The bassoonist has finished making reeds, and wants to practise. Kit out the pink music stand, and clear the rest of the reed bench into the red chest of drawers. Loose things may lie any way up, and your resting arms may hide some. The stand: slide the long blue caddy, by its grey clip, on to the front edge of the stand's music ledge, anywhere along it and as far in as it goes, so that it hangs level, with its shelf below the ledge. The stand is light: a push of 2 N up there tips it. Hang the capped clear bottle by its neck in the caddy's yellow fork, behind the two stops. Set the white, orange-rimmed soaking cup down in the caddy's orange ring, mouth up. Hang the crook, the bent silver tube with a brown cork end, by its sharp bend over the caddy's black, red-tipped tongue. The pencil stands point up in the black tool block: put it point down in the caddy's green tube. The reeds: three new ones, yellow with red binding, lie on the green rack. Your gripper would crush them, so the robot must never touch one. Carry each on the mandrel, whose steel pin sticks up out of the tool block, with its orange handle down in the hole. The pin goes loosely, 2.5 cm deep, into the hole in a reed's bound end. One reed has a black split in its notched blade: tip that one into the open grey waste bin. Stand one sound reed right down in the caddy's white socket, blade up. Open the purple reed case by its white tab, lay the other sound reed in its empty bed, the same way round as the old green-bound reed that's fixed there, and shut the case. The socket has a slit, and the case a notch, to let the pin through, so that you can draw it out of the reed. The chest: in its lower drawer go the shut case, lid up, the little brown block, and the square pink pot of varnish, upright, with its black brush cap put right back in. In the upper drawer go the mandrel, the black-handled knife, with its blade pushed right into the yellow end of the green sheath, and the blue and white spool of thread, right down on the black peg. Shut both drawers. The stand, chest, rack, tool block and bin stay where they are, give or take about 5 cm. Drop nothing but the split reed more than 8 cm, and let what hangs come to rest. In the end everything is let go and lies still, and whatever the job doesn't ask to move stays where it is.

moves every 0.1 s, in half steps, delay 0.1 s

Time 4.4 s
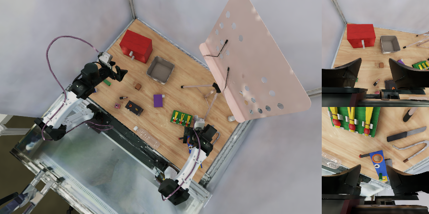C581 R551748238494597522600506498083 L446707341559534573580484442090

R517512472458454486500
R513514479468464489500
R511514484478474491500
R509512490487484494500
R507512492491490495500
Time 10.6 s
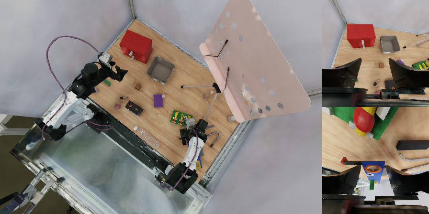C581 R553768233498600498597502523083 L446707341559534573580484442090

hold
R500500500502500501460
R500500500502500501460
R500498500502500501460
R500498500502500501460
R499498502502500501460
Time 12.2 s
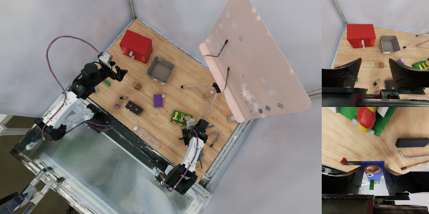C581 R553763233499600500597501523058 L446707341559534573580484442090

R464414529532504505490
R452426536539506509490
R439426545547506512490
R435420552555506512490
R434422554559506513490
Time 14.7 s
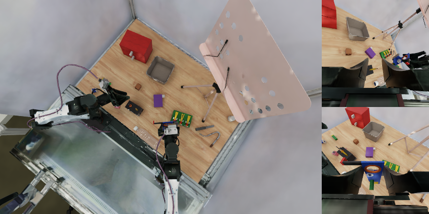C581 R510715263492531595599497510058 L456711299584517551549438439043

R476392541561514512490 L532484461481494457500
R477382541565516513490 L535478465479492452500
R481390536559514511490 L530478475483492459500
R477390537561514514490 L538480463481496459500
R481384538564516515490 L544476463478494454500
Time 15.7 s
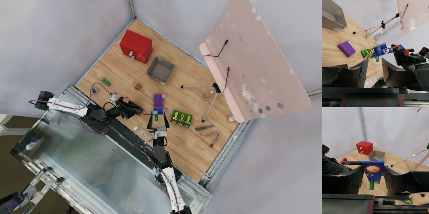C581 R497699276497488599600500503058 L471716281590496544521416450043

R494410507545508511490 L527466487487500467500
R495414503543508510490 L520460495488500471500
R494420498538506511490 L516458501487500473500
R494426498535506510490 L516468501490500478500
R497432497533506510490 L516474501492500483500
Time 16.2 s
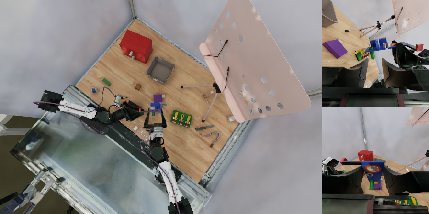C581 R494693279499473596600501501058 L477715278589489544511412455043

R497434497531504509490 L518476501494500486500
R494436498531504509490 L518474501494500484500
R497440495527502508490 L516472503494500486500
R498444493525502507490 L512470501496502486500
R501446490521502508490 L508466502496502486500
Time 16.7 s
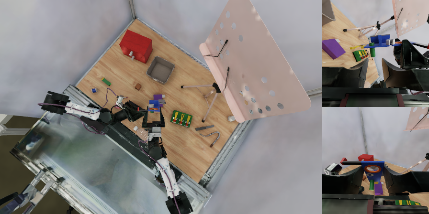C581 R493690280501466594600502500058 L480717278589488544509411456043

R503448490519502508490 L506466500495502488500
R500454492517502507490 L506472500496502491500
R500456492517500507490 L506476500496502493500
R500456492517500507490 L506476500496502493500
R500456494515500506490 L506476500498502493500
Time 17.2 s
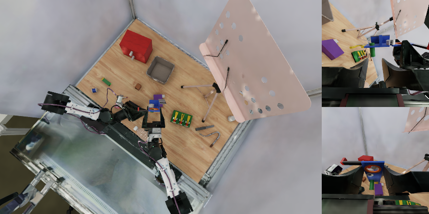C581 R493689280502464593600503499058 L480715278589486544507410457043

R500458494515500506490 L506476500498502493500
R500458494515500506490 L506476500498500493500
R500458494515500506490 L506476500498500493500
R500458494515500506490 L506476500498500493500
R500458494515500506490 L506476500498500493500
R500460494513500504490 L506476500498500493500
R499466496512500503490 L506476500498500493500
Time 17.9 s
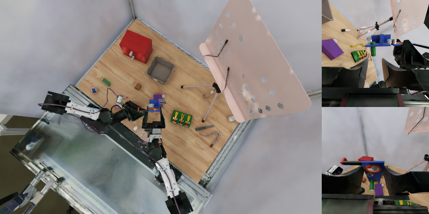C581 R493688279502462592600504499058 L480715278589486544507410457043

R499472498510500503490 L506478500498500493500
R499476498508500502490 L504484501
R498478499506500502490 L502492501
R500480500
R500480500
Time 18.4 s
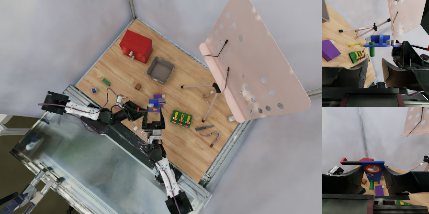C581 R493686279503460591600504499058 L480713278588484544504409458043

R500482500
R500480500
R500482500
R500482500
R500482500
R500482500
R500480500
R500482500
R500486500
R500492500
R500494500
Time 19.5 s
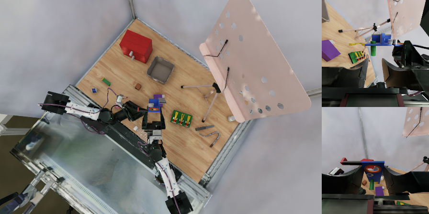C581 R493684279503458591600505499058 L480712278588484544504409458043

R500494500
R500494500
R500494500 L518502509
R500494500 L533504516500502500500
L539506518
L535500510501506498500
L527492502501508496500
L522486502499506496500
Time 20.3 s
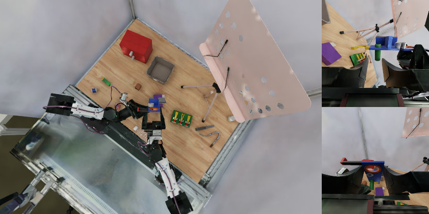C581 R493683279504458591600505499058 L486714282588485545506410458043

L520488502499504496500
L518490501
L514496502
L512496503
L511494505
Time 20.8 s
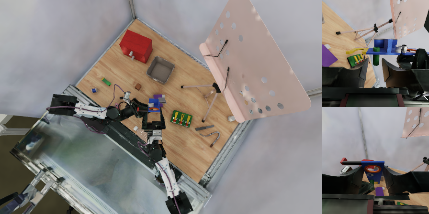C581 R493683279504458591600505499058 L490713283589484544504409458043

L512496503
L508498500
hold
hold
hold
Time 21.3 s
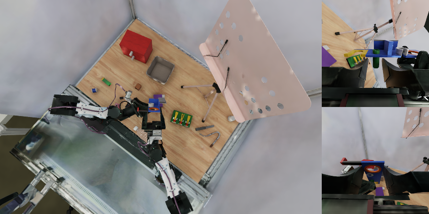C581 R493683279504458591600505499058 L492713283589484543504409458043

hold
L498498499500500500460
L498498499500500500460
L498498499500500500472
L498502501500500500482
L498502501500500500482
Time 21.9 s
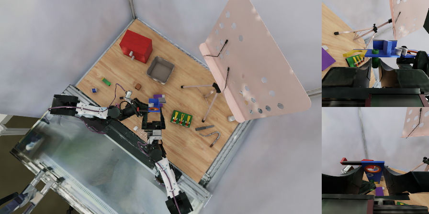C581 R493684279504458591600505499058 L492712283589483543503409458019

L498502501500500500482
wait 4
R500500500500500500519
R500500500500500500519
R500500500500500500519
hold
hold
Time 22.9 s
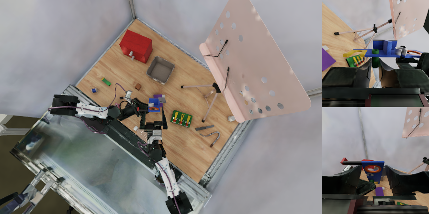C581 R493683279504458591600505499076 L492712284589483543503409458019

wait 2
R498510485
R497518468
R502532442496502501500
R512552424491504502500
R517560434487506500500
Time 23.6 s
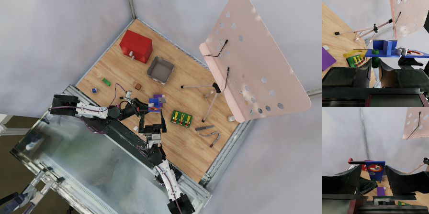C581 R492682273502455589600507501076 L492713284589484543504409458019

R542562450470514502500 L513484506512496501490
R560568466452520501500 L527472514522494504490
R574580469437522500500 L538462519532490505490
R578580469432522505500 L549452525536488504490
R577584472427524506500 L551452523538488507490
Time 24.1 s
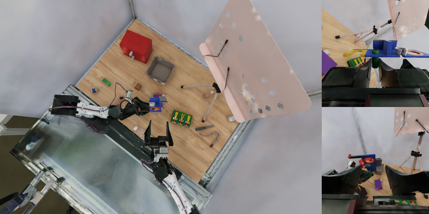C581 R501682259511463592599514494076 L494710285588481544505412452019

R579596473422524504500 L550454523540488507490
R577608472418522503500 L547450524540488507490
R579610465417522505500 L549454525541488508490
R577604458421520508500 L549454525541486508490
R570596454423516513500 L549456525543486510490
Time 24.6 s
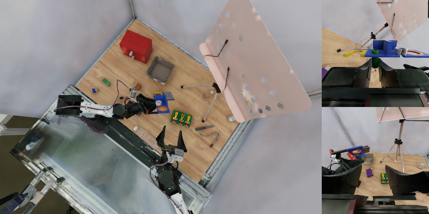C581 R521685251530497595594516471076 L503702289585474545512425435019

R566594453425514515500 L549452525541486508490
R562594452424512517500 L547450526541488508490
R558592452425508520500 L547452526541488508490
R553584449429506523500 L547454526541488508490
R551576448432504526500 L547454524541488508490
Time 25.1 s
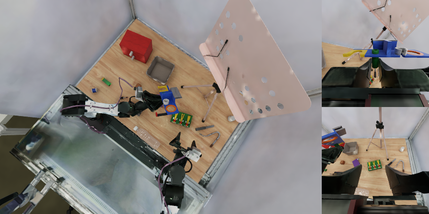C581 R537691242545528585587510451076 L509696293583468545519440422019

R547568447434502525500 L548454522541488508490
R544562450439502524500 L547450524541486508490
R539558451443500523500 L547450524541486508490
R519548464459496519500 L547450526541486508490
R501538475473494515500 L547454526541486510490
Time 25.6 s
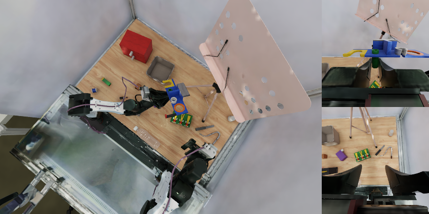C581 R551698233549559565580501440076 L517689297581461543526458413019

R487530486485492510500 L547456526541486510490
R484518491491494508500 L549458525540486512490
R490514493494496507500 L549460525540486512490
R492512493494498505500 L549462525540486512490
R493512496496498505500 L549464525538486513490
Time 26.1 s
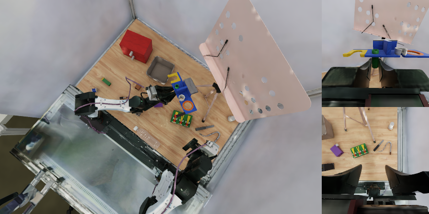C581 R551701231545565561581499441076 L525681301579454540534478408019

R495512496496498505500 L549466525536488513490
R495512496496498505500 L538476519528490510490
R495512496496498505500 L537484517520492510490
R495512494494500505500 L537494517514494508490
R495512494494500505500 L539494518510496507490
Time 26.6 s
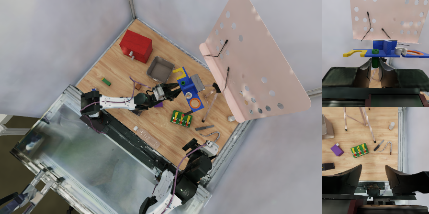C581 R551701231544565561581500442076 L531676304579451537539494408019

R497512495494500505500 L529496515508498507490
R497512495496500505500 L525498516507498506490
R497512495496500505500 L523494513505498504490
R497512495494500505500 L527492514
R495512496494500505500 L529494515
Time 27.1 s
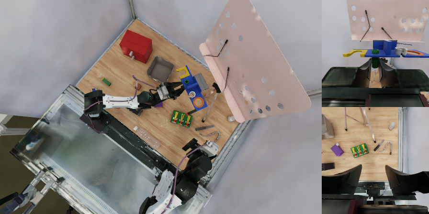C581 R551701231544565561581500442076 L535676306579450536539497408019

R495512496494500505500 L528496517503496505490
R497512495494500505500 L521496513
R495512494496500505500 L516494511
R495512496496500505500 L512494510
R497512495496500505500 L510494509
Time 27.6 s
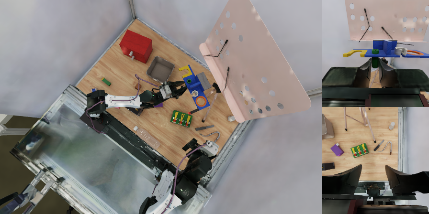C581 R551701231544565561581500442076 L538677307580451536539497408019

R497512495494500505500 L510494509
R497512495494500505500 L510494509
R497512495494500505500 L510494509
R497512495494500505500 L510494509
R497512495494500505500 L510494509
R497512495494500505500 L510494509
R497512495494500505500 L508496509
R497512495494500505500 L505498506
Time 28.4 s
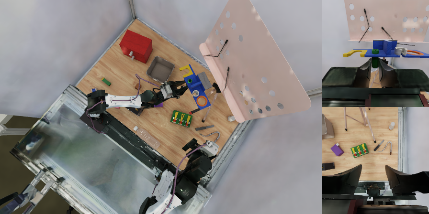C581 R551701231544565561581500442076 L539676307579451536540498408019

R497512495496500505500 L501502504
R499510498
R500506500
R500506500
R500506500
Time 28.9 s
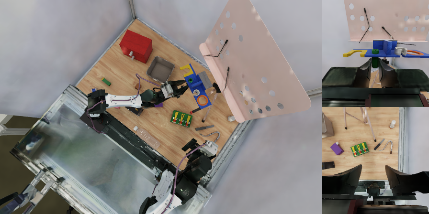C581 R550702231543567561582500442076 L539676308580452536541499409019

R500504500
R500504500
R500504500
R500504500
R502504501
R502504501
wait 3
L505502504
L508504507500502500490
L510504507
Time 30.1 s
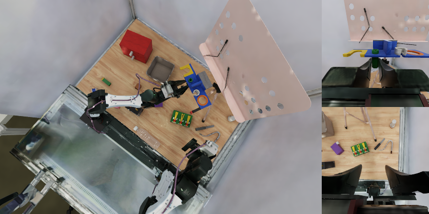C581 R550702231543567561582500442076 L539676308580452536541499409019

L514504508
L515500504
L516496501501506496490
L511496497501506498490
L507494496501506498490
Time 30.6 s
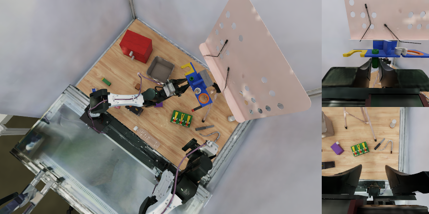C581 R550702231542567561582501442076 L541678311580453537542500409019

L504492493501506498490
L505490491501506498490
L504490493501506498490
L504490493
L504490493
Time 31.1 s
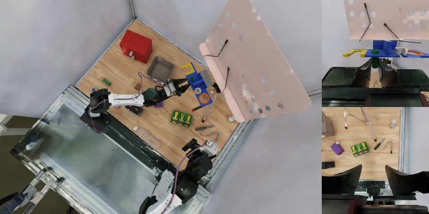C581 R550702231542567561582501442076 L541679310580452536541500409019

L504490493
L504490493
L502492494
L501498496
L501502496
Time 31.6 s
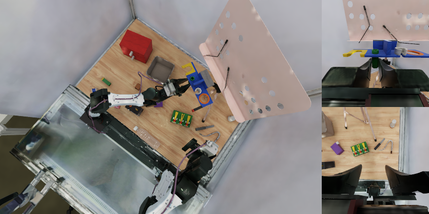C581 R550702231542567561582501442076 L541677310580451535540500408019

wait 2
L502502501
L506502502
L508502502
L510502503
L510506503
L509508505
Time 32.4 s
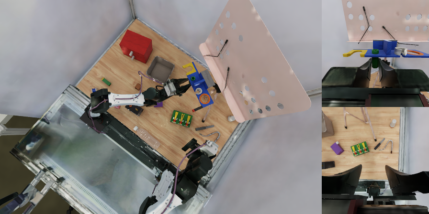C581 R550703231542568560582501442076 L542676310580451534539500408019

L509508505
L511508505
L511506505
L511506505498500499490
L509506505
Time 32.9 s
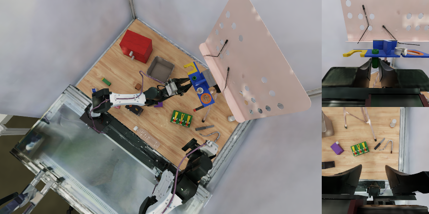C581 R550703231542568560582501442076 L544677310580451534539500408019

L509506505
L509504505
L509504505
L509504505
L509502505
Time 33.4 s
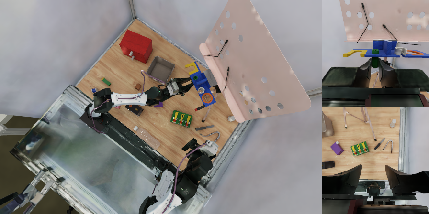C581 R550703231542568560582501442076 L545677311580451534539500408019

L509502505
L509502505
L505502504
L503500503
hold
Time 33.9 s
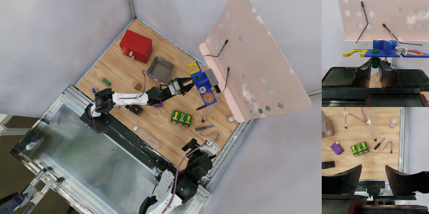C581 R550703231542568560582501442076 L547677311580451535539500408019

hold
L505500504
L509500505
L510500507
L512500508
L512500508
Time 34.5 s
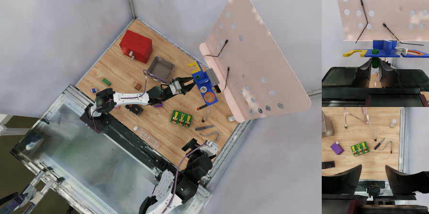C581 R550703231542568560582501442076 L548678312580452535539499408019

L512500508
L511500505
L511500505
L509500505
L509500505
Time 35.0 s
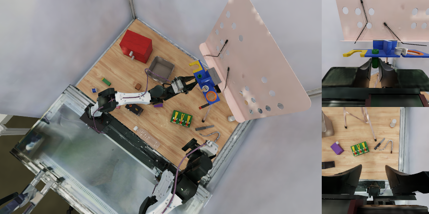C581 R550703231542568560582501442076 L551678313580451535539499408019

L507500504
L507500504
L507500504
L507498504
L507498504
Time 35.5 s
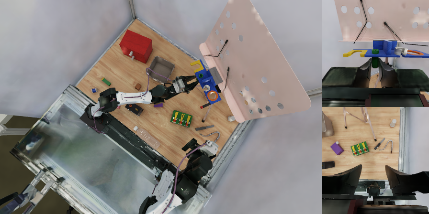C581 R550703231542568560582501442076 L552678314580452535539499408019

L507500504
L505500504
L503500503
hold
hold
